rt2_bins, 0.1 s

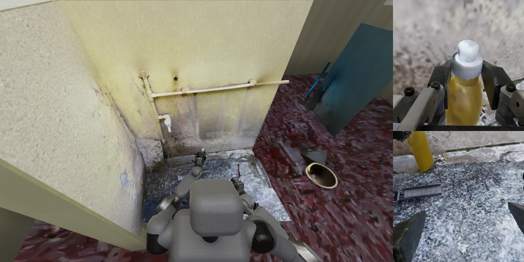R 420 -213 252, 80 13 -59, 15 -99 -1, 88. L 749 -24 192, 94 -20 -26, -21 -98 0, 31. Camera -127 62 1368, 70 -2 -72, -1 -100 1

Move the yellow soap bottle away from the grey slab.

0 128 128 128 128 128 128 0 128 126 125 128 128 128 255
